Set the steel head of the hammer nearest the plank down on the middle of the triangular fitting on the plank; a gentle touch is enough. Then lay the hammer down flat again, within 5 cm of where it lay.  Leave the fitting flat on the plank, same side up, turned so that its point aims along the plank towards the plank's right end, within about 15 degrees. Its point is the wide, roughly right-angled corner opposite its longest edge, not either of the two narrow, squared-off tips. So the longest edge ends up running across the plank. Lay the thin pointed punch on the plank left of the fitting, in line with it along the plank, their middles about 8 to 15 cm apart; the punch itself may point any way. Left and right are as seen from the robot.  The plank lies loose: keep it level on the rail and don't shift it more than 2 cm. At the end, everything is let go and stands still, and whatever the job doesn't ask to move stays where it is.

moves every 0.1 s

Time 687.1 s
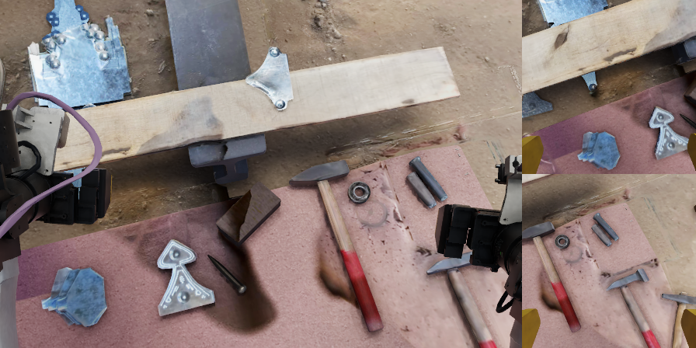C571 R574694297506587548599500488095 L436696313505589546600499490095

R492502507500499500500
R485504514501498500500
R471508528502496501500
R464513538502496502500
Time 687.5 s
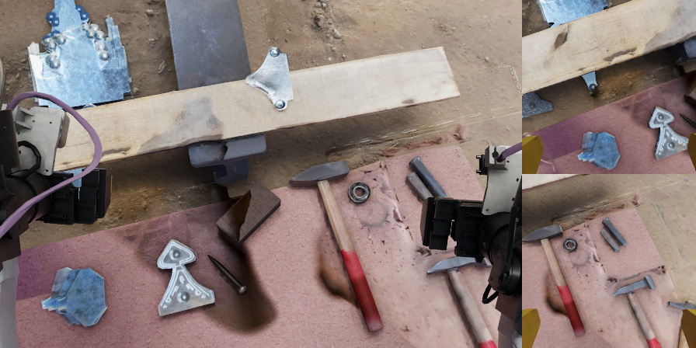C571 R567695302504587549600500493095 L436696313505589546600499490095

R455516549503496502500
R452517555504497502500
R449516558505497502500
R450514560507498502500
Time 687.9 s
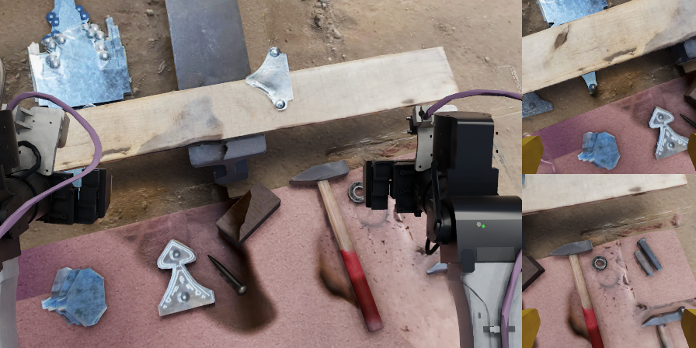C571 R550703318497587549600501503095 L436696313505589546600499490095

R449510561508498502500
R448504563510498502500
R447502563511497502500
R446503563511497502500
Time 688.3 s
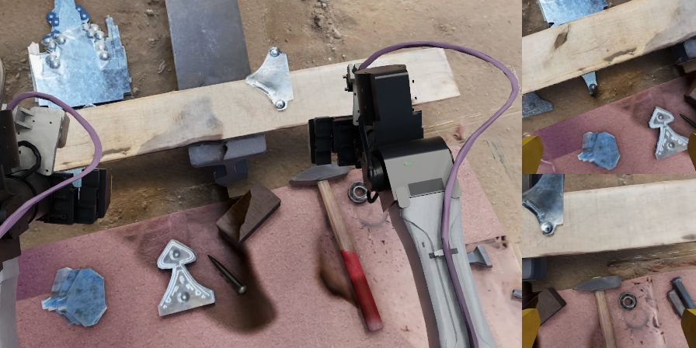C571 R533709337493585553599502510095 L436696313505589546600499490095

R446506562510496502500
R446507562509496502500
R446510561508496502500
R446512559507495501500
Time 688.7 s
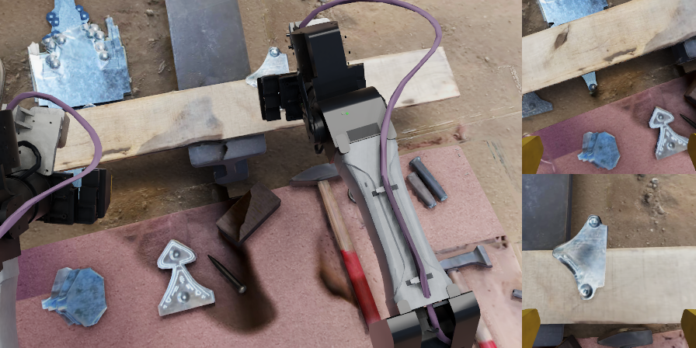C571 R516713357488581558599502517095 L436696313505589546600499490095

R455518547504496500500
R466524535501497499500
R483525517498499498500
R494522507496500498500
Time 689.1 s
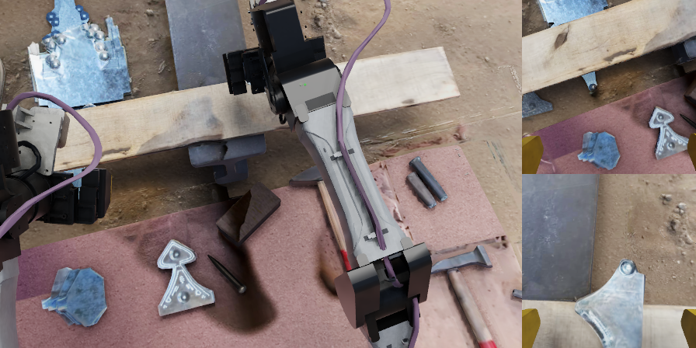C571 R505721369486579559598502521095 L436696313505589546600499490095

R500513501497501498500
R500505501
R500502501
R500502501
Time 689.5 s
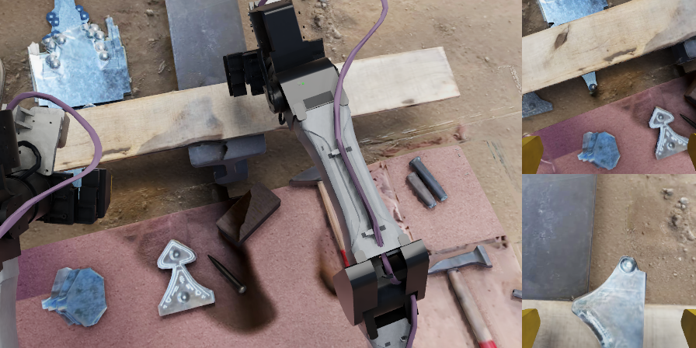C571 R505722369486580558598502521095 L436696313505589546600499490095

R500503501
R500504500
R500504500
R500504500
R500504500
R500504500
R500504500
R499504500
R499504500
R499504500
R499503500
R499504500
R499504500
R499503500
R499504500
R499504500
R499504500
R499504500
R499503500
R499503500
R499503500
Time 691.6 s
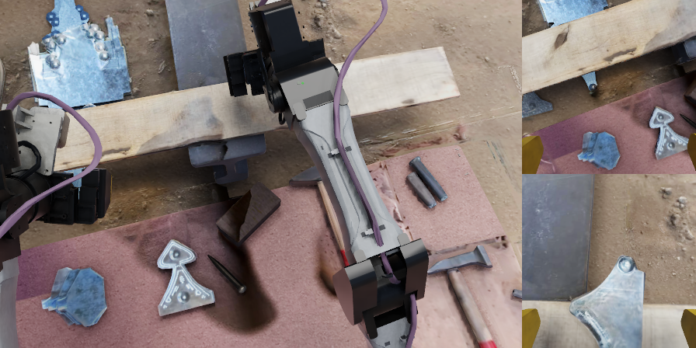C571 R506723369487580558598501521095 L436696313505589546600499490095

hold
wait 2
R498508500498502499500
R497516500496504499500
R497525499495505498500
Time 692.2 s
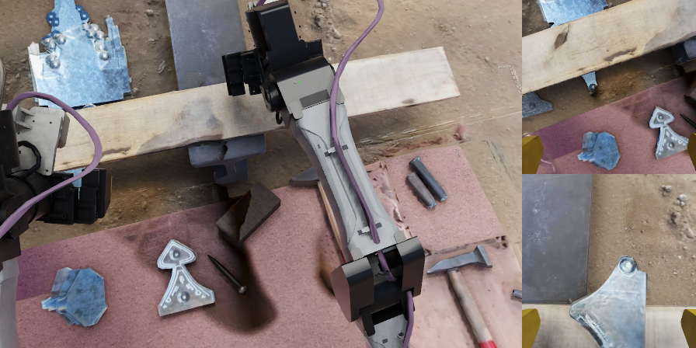C571 R505725370488581557598501519095 L436696313505589546600499490095

R498531498493505498500
R500529498494504498500
R502527498494503498500
R503518498496502498500
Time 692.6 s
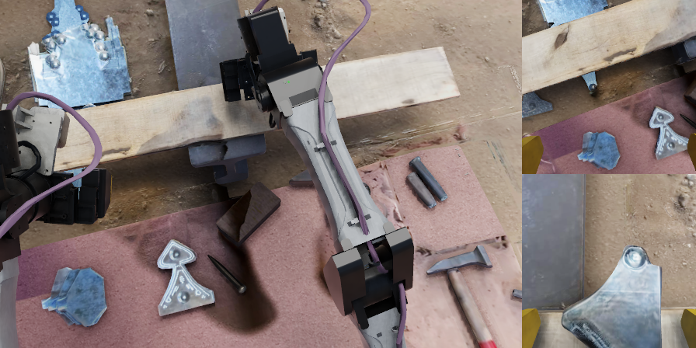C571 R504732370491584553599500515095 L436696313505589546600499490095

R502516498496501498500
R502516498496500498500
R501518498496500498500
R501513498497500498500
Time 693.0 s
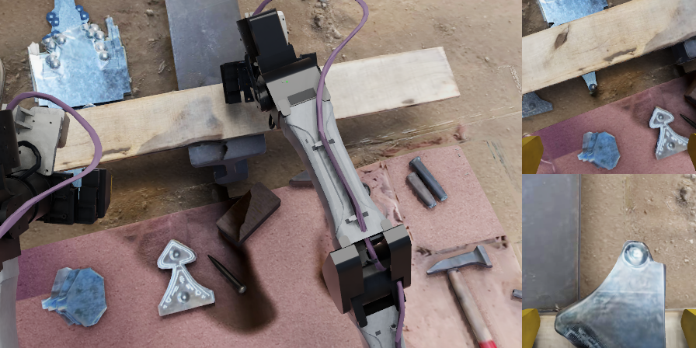C571 R504734370492585552599500515094 L436696313505589546600499490095

R501516498497500498500
R501519499496500498500
R501522499496500498500
R501524499495500498500
R501525499495500498500
R501525499495500498500
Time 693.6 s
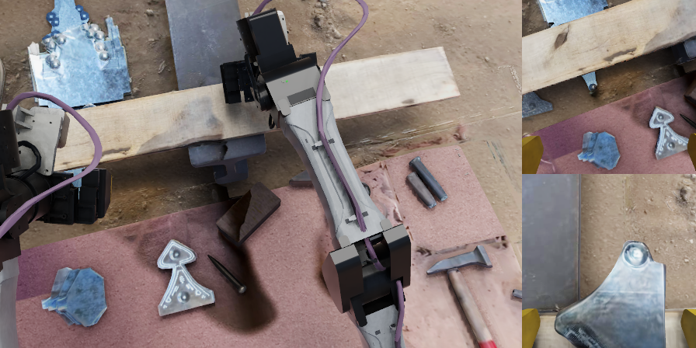C571 R504734370492585552599500515094 L436696313505589546600499490095

R501525499495500498500
R501525499495500498500
R501525499495500498500
R501525499496500498500
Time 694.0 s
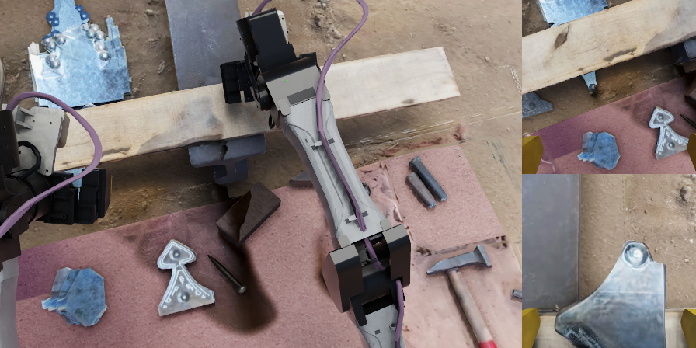C571 R504734370492585551599500515094 L436696313505589546600499490095

R501525499496500498500
R501525499495500498500
R501525499496500498500
R501525497496500498495
R502525496495500498495
R503525496495500497494
R504525496495501497494
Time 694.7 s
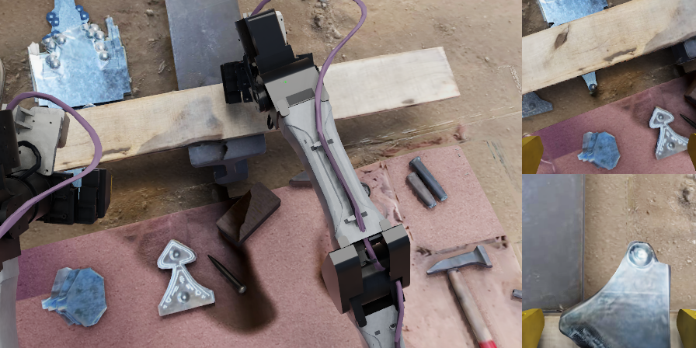C571 R503735370492585552599500515087 L436696313505589546600499490095

R504525496495501497494
R506525496495501497494
R507525496495501497494
R507525496495501497494
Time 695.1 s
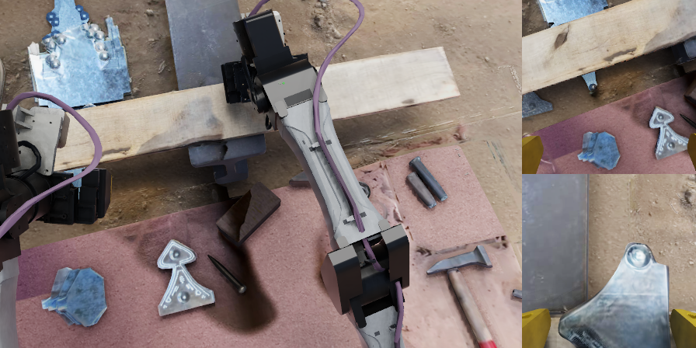C571 R503735370491585553599501515079 L436696313505589546600499490095

R507525495494501497494
R507525495494501497494
R507525494493501496494
R506525494493500496494
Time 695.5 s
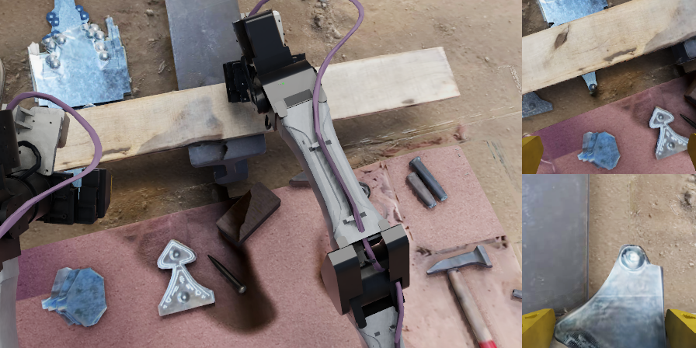C571 R503735370491584553599501515073 L436696313505589546600499490095

R507525494493500496495
R507525494493500496495
R507525494493500497507
R506525494493500497500
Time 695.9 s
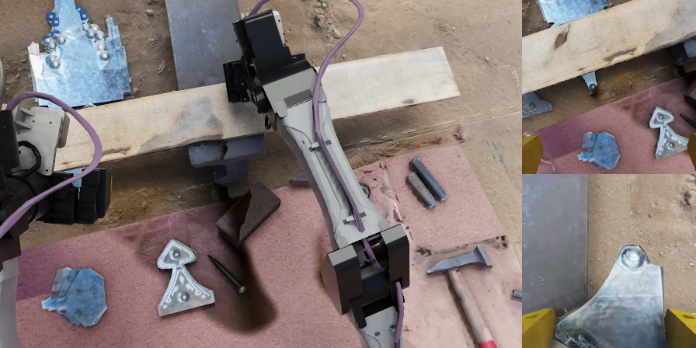C571 R503735370491584553599501515073 L436696313505589546600499490095

R506525494493500497500
R505525493493500497500
R506525493493500496500
R506525493493500496500
R506525494493500497500
R507525494493500497500
R507525494493500496500
R506525493493500497500
R505518493495500497500
R505510494496500498500
R505495495499500499500
R505480496503500501500
R497467491505496502500
R489453486507491503500
R475455476506482502500
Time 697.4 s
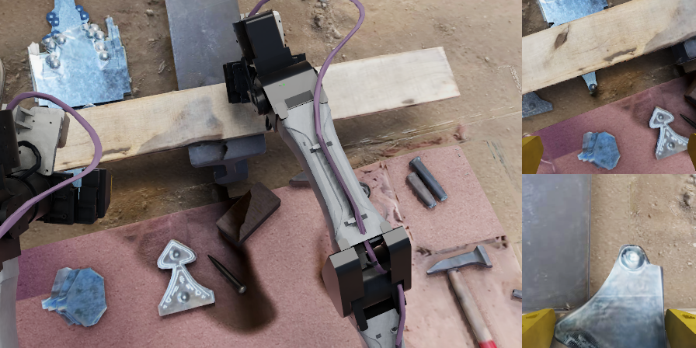C571 R502732369490584554598500518073 L436696313505589546600499490095

R461460466505474502500
R452472458503468501500
R448481458503466502500
R451487462504466502500
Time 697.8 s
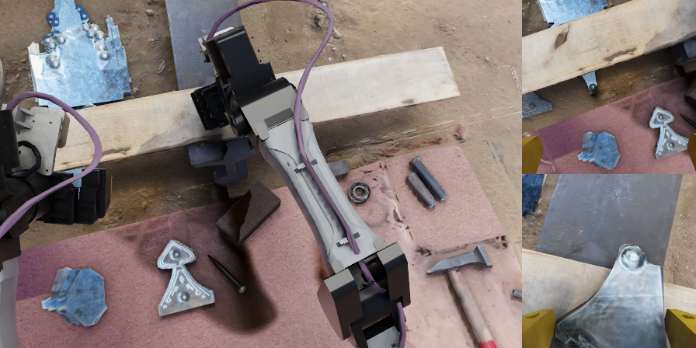C571 R488729358477585548590499544073 L436696313505589546600499490095

R455487466505467503500
R465489474505473504500
R473491481504479504500
R483491489504486504500
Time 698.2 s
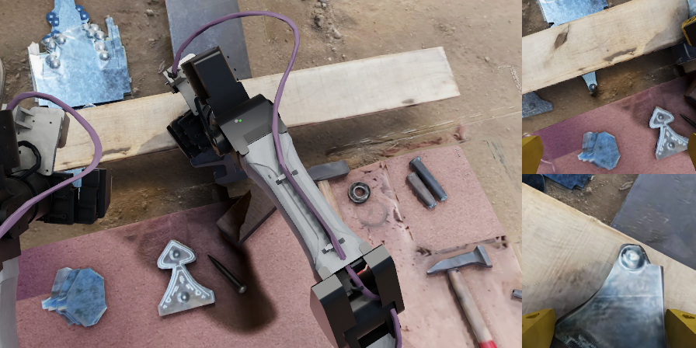C571 R478734351467585541577499563073 L436696313505589546600499490095

R488494492502490504500
R491498493500492503500
R491502493499494503500
R492506494498495502500
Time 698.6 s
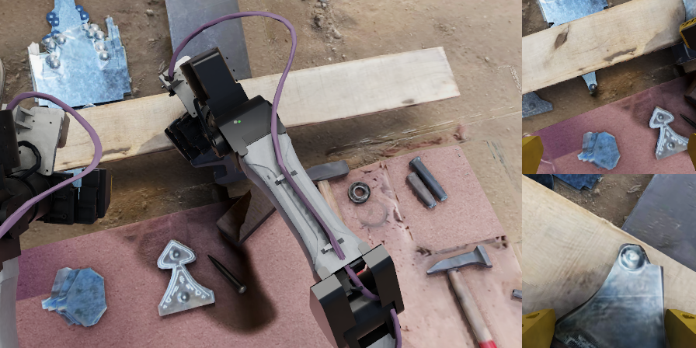C571 R477734351465585540575499566072 L436696313505589546600499490095

R493511495498495501500
R494516495497496501500
R494520496496496500500
R494520496496496500500
R494520496496496500500
R494519496496496500500
R494519496496496500500
R494519496496496500500
R494519496496496500500
R494519496496496500500
R494519496496496500500
R494519495496496500522
R494519496496496500522
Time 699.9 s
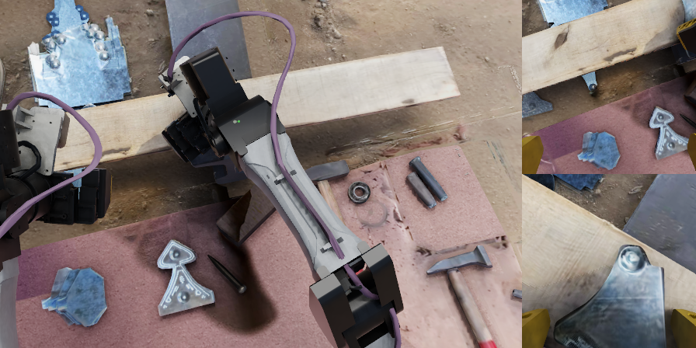C571 R476734351465585540574499567087 L436696313505589546600499490095

R495518495496497500513
R494518492495496500500
R493518492495496500500
R494518492495497500500
R496509494497498500500
R498499495499499500500
R500480494502500502500
R502461494506500504500
R519454483506504504500
R537446473505507505500
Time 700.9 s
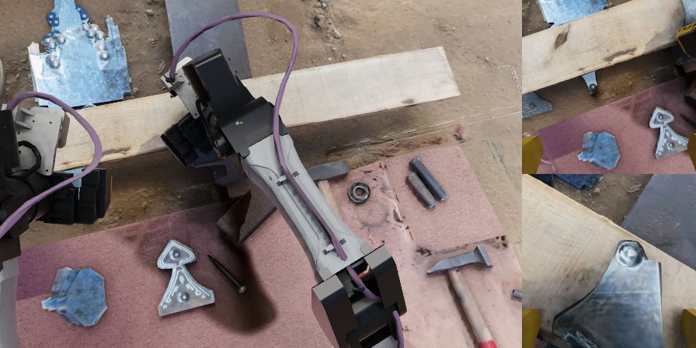C571 R479734348466585540575499566093 L436696313505589546600499490095

R555455466503511504500
R561464469503513504500
R568484473500516502500
R569500474497517500500
